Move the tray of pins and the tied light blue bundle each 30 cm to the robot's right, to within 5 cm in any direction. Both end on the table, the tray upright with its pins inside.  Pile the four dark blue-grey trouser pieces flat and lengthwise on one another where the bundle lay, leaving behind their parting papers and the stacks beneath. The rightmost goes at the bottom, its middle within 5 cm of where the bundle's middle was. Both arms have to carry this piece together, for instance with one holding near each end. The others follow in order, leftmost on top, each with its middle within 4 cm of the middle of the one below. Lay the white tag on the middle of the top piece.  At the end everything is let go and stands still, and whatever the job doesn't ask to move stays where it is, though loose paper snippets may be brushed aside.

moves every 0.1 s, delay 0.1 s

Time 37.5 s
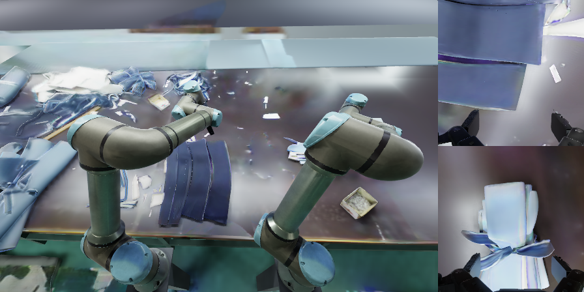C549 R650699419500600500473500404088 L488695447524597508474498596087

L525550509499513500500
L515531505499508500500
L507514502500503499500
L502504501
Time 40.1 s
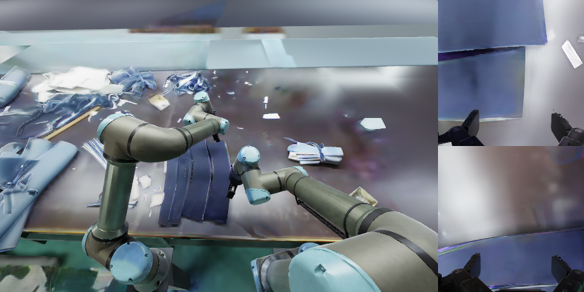C549 R510706352481598510471505404088 L497712450526597503488500599087

R473516415498499505500
R484513435498500504500
R492508460
R497504482
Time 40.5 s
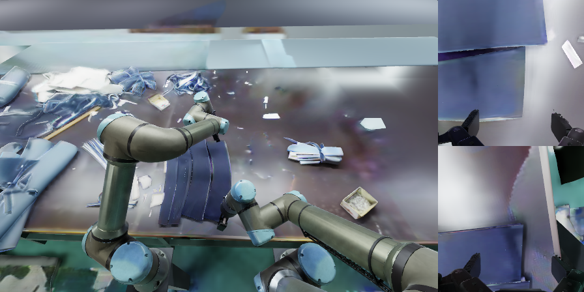C549 R500711323475597508471500404088 L497712450526597503488500599087

R500501496
hold
hold
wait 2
R501505500500500500460 L500504501500500500460
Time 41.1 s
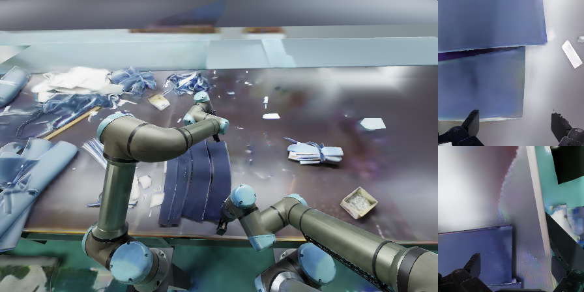C549 R500712320475597507471500404088 L497712450526597503488500599087

R501509501500500500460 L499508502500500500460
R502511502500500500460 L499511502500500500460
R502510502500500500462 L498513502499500500461
R502509501500500500479 L499513502499500500477
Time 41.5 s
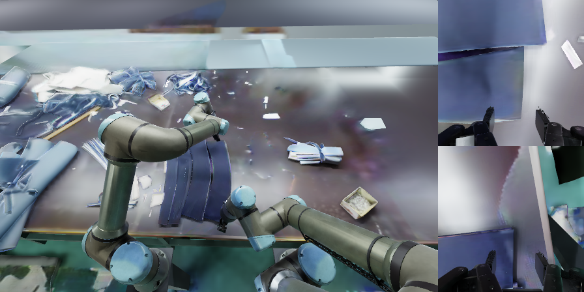C549 R500714321475597508471500404049 L497714451526596504488499599050

R501508501500500500486 L499512502499500501484
R501507501 L499510502
R501507501 L499508502
R501506500 L500508501
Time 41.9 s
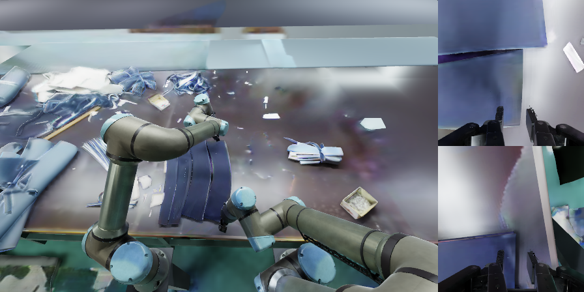C549 R501717321475597508471500404031 L496717451526597503488500599031

R500505500 L500508501
R500505500 L500508501500499500500
R500505501 L499508501
R501504501 L499507501
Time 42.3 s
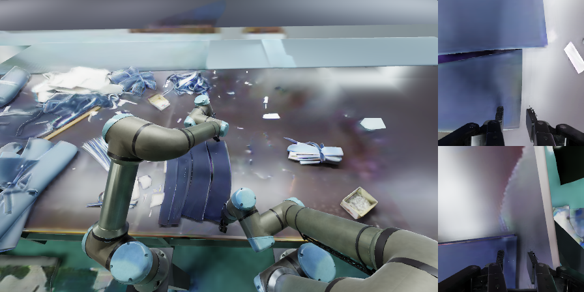C549 R501719321475597508471500404031 L496719452526597503488500599031

R501503501 L499507501
R501503500 L499506501
R500503500 L499506501
R500503500 L499505501
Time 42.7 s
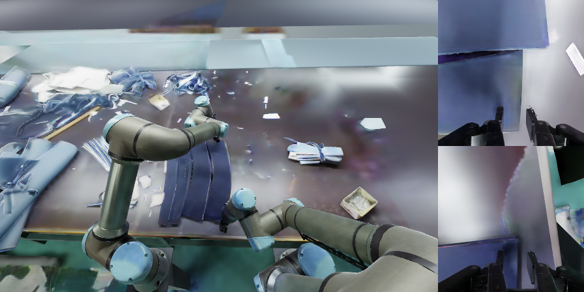C549 R501720322475597508471500404031 L496720452526597503487500599031

R500503500 L499506501
R500503500 L499506501
R500503500 L499506501
R500503500 L499505501
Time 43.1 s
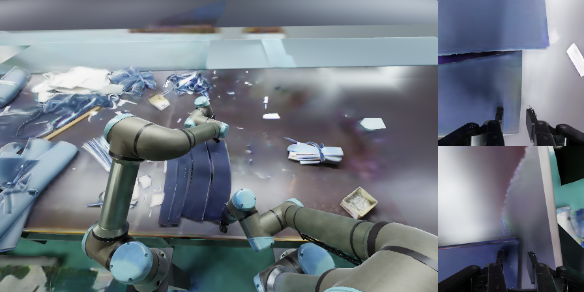C549 R501721322475597508471500404031 L496721452526597503487500599031

R500503500 L499505501
R500503500 L499506501
R501503500 L499506501
R501502500 L499505501
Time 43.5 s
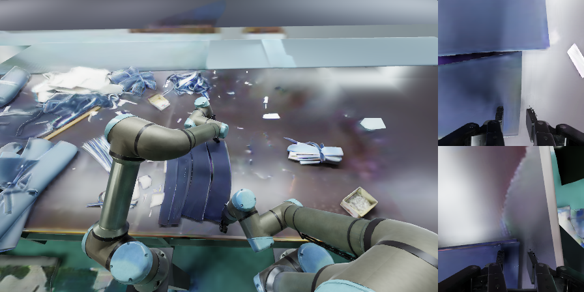C549 R501722322475597508471500404031 L496722452526597503487500599031

R500501500499500500469 L499503501500500500470
R499501500499500500469 L499503501500500500470
R499501500500500500470 L499503501500500500471
R500500500500500500488 L500502500500500500488
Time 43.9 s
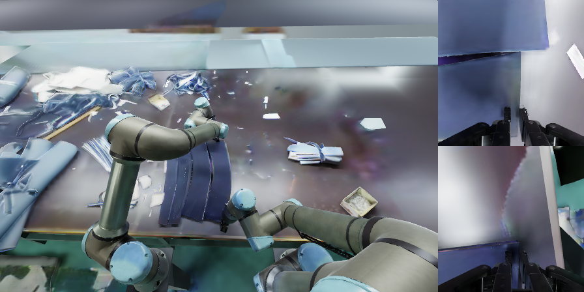C549 R502723322475597507471500404010 L496723453526597503487500599011

R500500500500500500492 L500501500500500500492
R501500500500500500492 L500500500500500500492
R500500500500500500492 L500500500500500500492
hold
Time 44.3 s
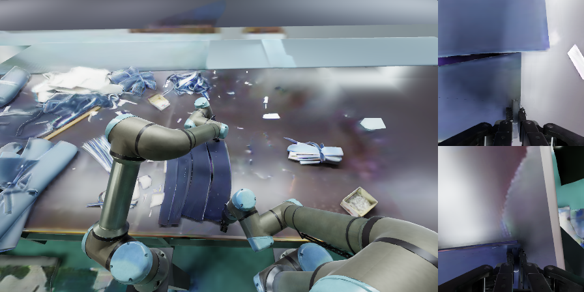C549 R502723322475597507471500404008 L496723453526597503487500599008

hold
hold
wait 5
R500494500 L500494499
R500489501 L500489498
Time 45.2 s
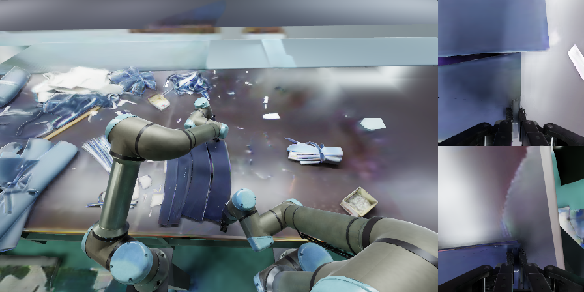C549 R502722322475597507471500404008 L496723453526597503487500599008

R500484502 L500483498
R499483504 L500481498
R499482504 L501481498
R500483504 L501480498
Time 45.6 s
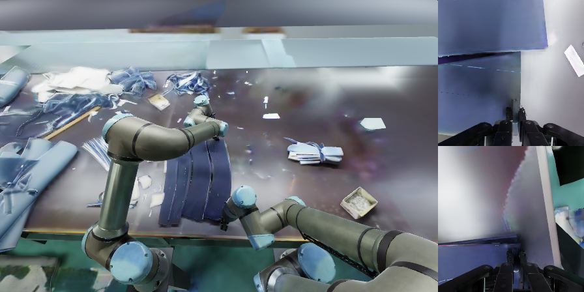C549 R502717322476597507471500404008 L495718452526597503487500599008

R500483504 L502480498
R500483504 L501480497
R499488503 L501485498
R500488502 L501485498
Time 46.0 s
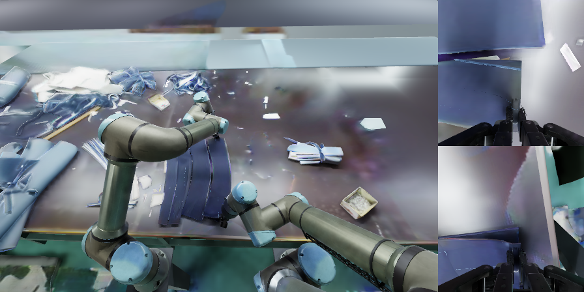C549 R502711323476597507471500404008 L496712451526597503487500599008

R500487502 L501485499
R500482503 L501480499
R499483503 L501480499
R499483503 L501480498
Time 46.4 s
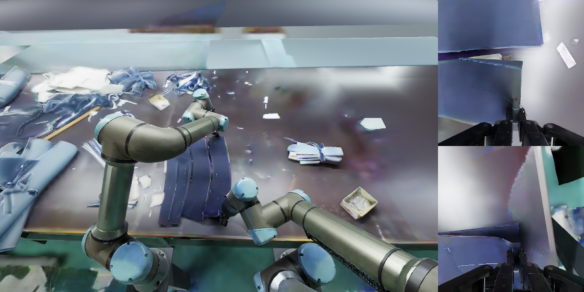C549 R502706324476597507471500404008 L496708451526597503487500599008

R499483503 L501481498
R500483503 L501480498
R500483503 L501480499
R500488502 L501485499
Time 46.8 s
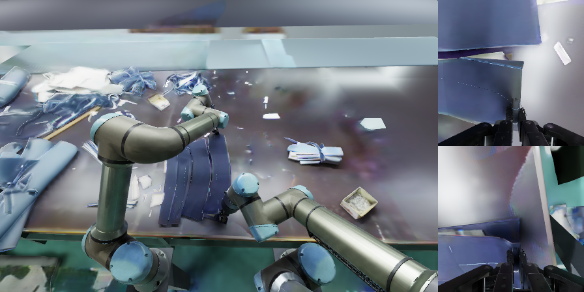C549 R502701325476597507471500404008 L496702450526597503487500599008

R499494501 L501492500
L501496500
L501497500
L501497499
L501497499
L501498500
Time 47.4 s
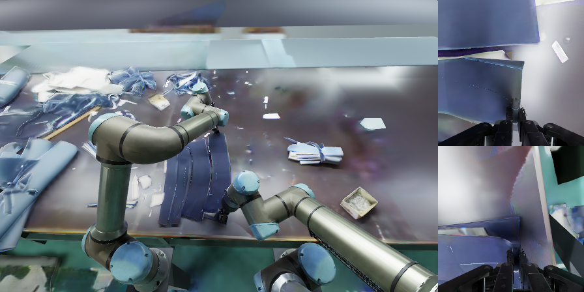C549 R501699325476597507471500404008 L496699450526597503487500599008

hold
hold
hold
hold
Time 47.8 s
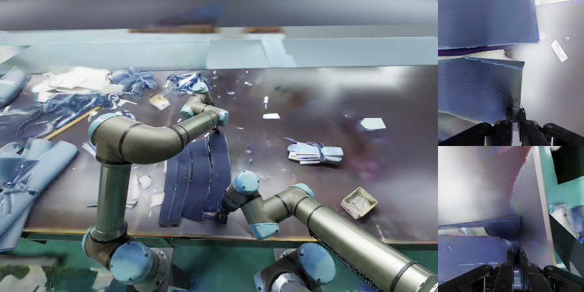C549 R501698325475597507471500404008 L496699450526597503487500599008

hold
hold
hold
hold
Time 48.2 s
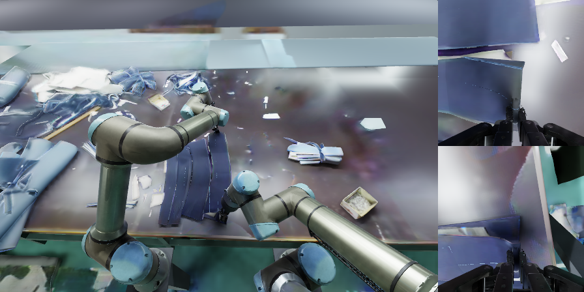C549 R501698325475597507471500404008 L496699450526597503487500599008

hold
hold
hold
hold
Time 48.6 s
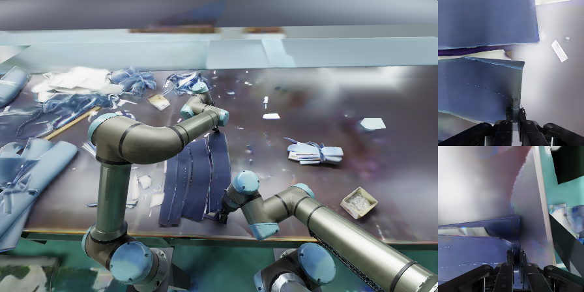C549 R501698325475597507471500404008 L496699450526597503487500599008

hold
hold
hold
hold
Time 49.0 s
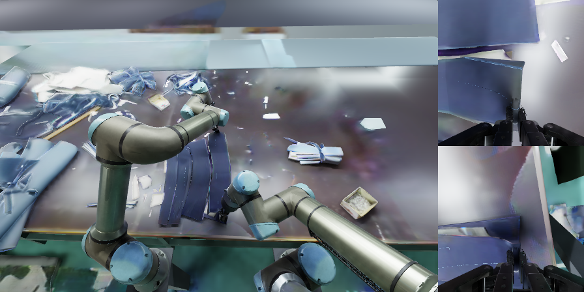C549 R501698325475597507471500404008 L496699450526597503487500599008

hold
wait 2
R504496503 L501496500
R508492506 L503492501500499500492
R511489509500499500492 L504489502501498500492
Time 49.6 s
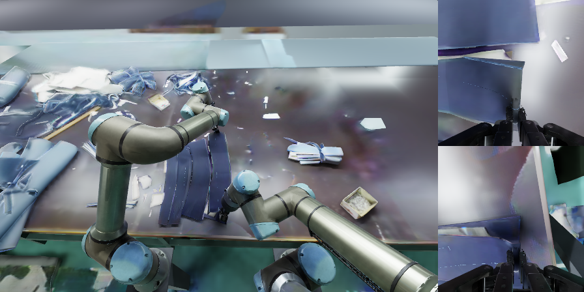C549 R502698325475597507471500404008 L496698450526597503487500599008

R510490508 L505488502
R510490508500498500492 L504487502501498500492
R510490508 L504487502
R511489509500498500492 L504486502501498500492
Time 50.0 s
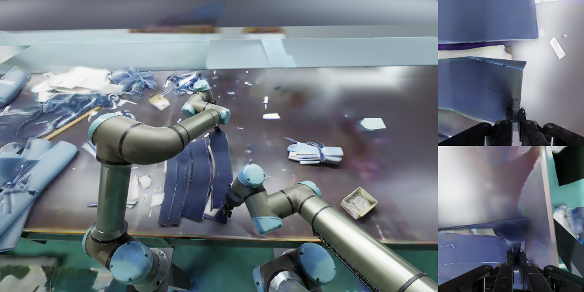C549 R506694329475597507473500404008 L498695451525597504485500599008

R510490508 L505486502
R507493505 L503489501
R508497505500499500492 L504494503502499500492
R511499506 L504497505
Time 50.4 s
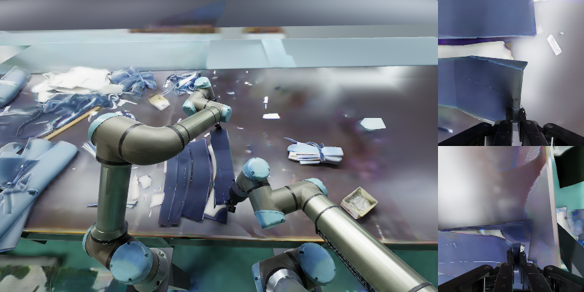C549 R509691331475597506475500403008 L499692451525597505484499599008

R515500508500498500492 L506497507502498500492
R515500507 L506498507501498500492
R515501507500497500492 L506501506501497500492
R515501507 L506500507
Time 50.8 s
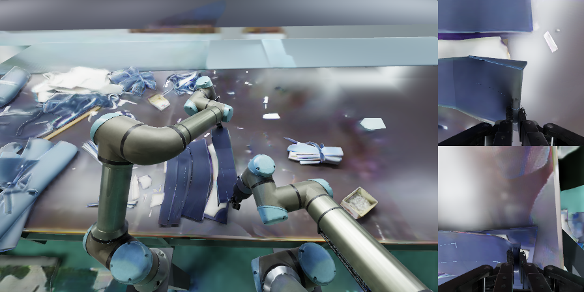C549 R514691334475597506477500403008 L501691453525597508481497598008

R515501507500498500492 L506500507502498500492
R515500507500498500492 L506500507
R510500504 L504500505
R510501504 L504500505501498500492
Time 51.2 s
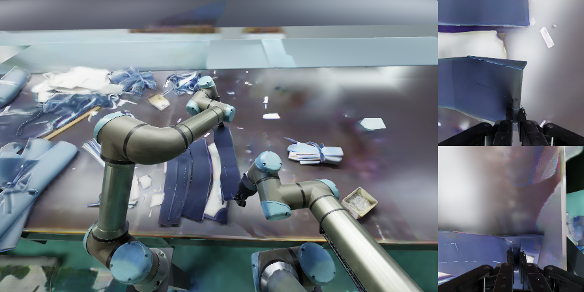C549 R519691337475597505480500402008 L503691456525596510479495598008

R511500505500499500492 L505500505
R515500508 L507500507501497500492
R515500507499498500492 L506500507
R515500508500498500492 L506500507501498500492
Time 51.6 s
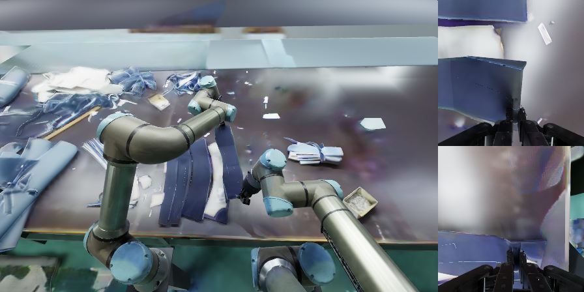C549 R523691339475597505481500402008 L505691458524596512477494597008

R515501507 L506500506501498500492
R514501508500498500492 L506500506502498500492
R514501507 L506500507502498500492
R510500505 L504500505
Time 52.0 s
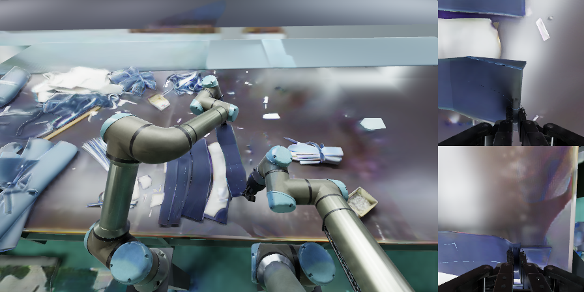C549 R528691342475597504484500401008 L507691460524596514474493596008

R510500505500498500492 L504500505501498500492
R511500505 L505500505
R515500508500498500492 L506500507501498500492
R515501507500498500492 L506500506501498500492
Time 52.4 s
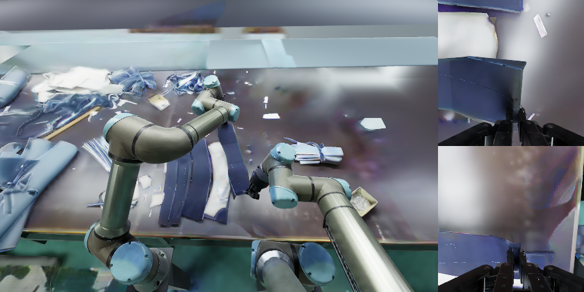C549 R532691344475597504486500401008 L509691462524596515472491596008

R515501508 L506501506
R514501507500498500492 L507500506501498501492
R514500508 L506500507501498501492
R514500508499498500492 L506500506501497501492
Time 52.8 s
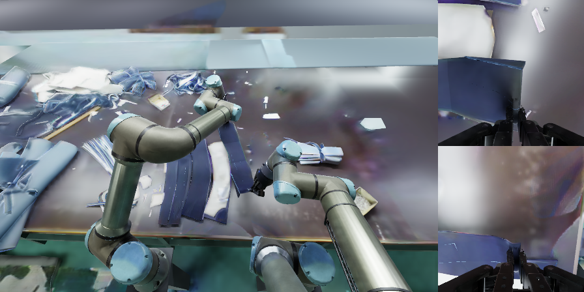C549 R538691347474597503488500401008 L511692464523596517470490595008

R510500505 L504501505
R510501505500498500492 L504501504501499500492
R511501505 L504501505501499500492
R515501508500498500492 L506500506502498500492
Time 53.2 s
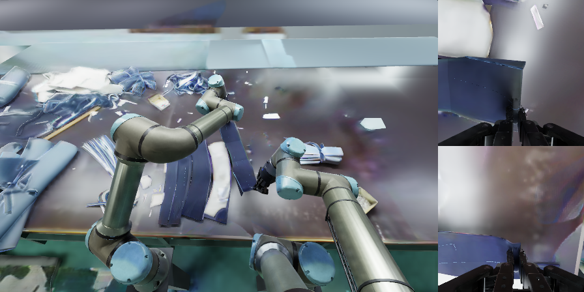C549 R541691349474597503490500400008 L513692466522596519468489594008

R515501508 L507500506
R515501508499498500492 L506501506501498500492
R515501507500498500492 L506501507501498500492
R515501508 L506501506
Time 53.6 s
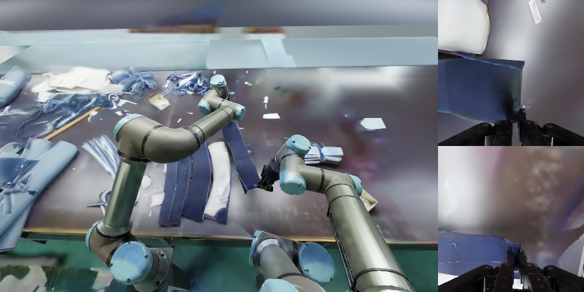C549 R547691353474597502493500400008 L515692468521596521466487593008

R515501508500498500492 L506500506501498500492
R510501505 L504500504
R510501505 L504502504501498501492
R511502505500499500492 L505502505
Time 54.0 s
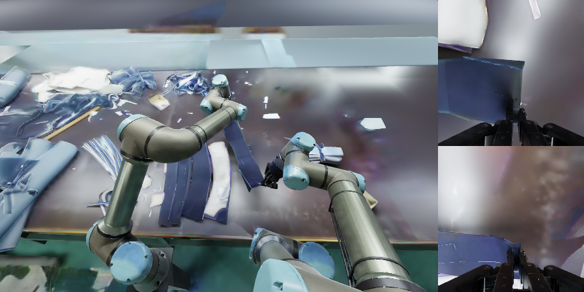C549 R551692355474597501495500400008 L517692470521595522464487592008

R515503507500498500492 L507503506502498501492
R515503507 L507502506
R515503507500498500492 L507503506502498500492
R515503508 L507503507
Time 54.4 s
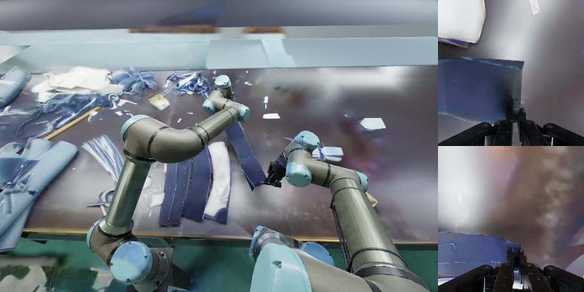C549 R556693358474596501497500400008 L519693472519595524462484591008

R515503508500498500492 L507503506501498500492
R514502507 L507502506
R514505504 L508506505501498501492
R513508502 L509509506
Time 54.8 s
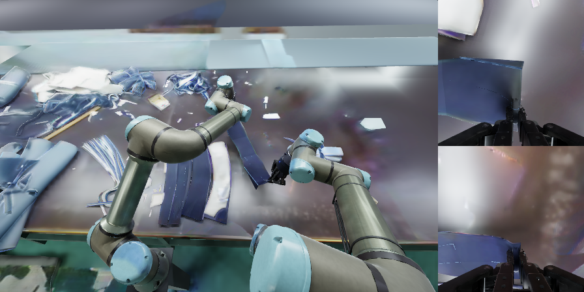C549 R561693360474596500499500400008 L522694475519595526460483590008

R513512501 L511511506
R512512501 L511511506501500500492
R512512501 L511511505
R512512500 L510511505502500500492
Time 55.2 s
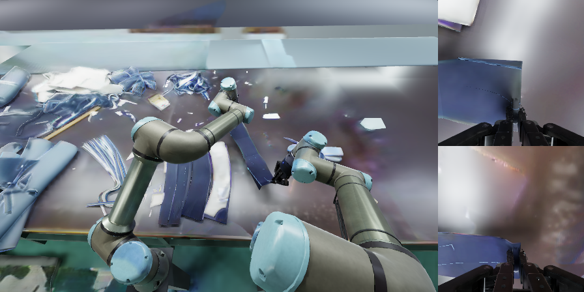C549 R565697361474596501499500400008 L526698477518595527460482590008

R513512500 L511511506
R513512500 L511511506
R509508500 L507508504
R508509500 L506508504
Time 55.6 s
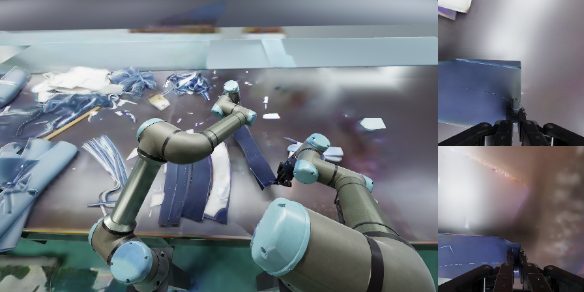C549 R570701362474596501499500400008 L529702479518594528460481590008

R509510500 L507509504
R511513501 L510512505
R511512501 L510511505
R511512501 L510512505
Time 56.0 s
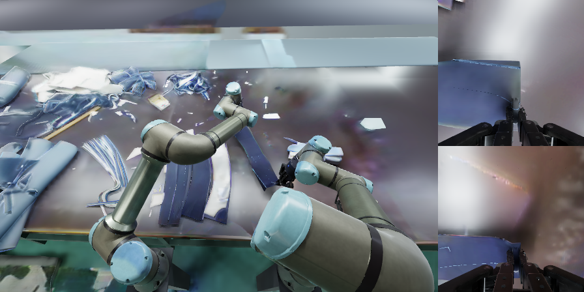C549 R573704362474596501499500400008 L532705480518594528460481590008

R512513500 L510511505501500501492
R510511500 L508510504
R510511500 L508509504
R510511500 L509510505
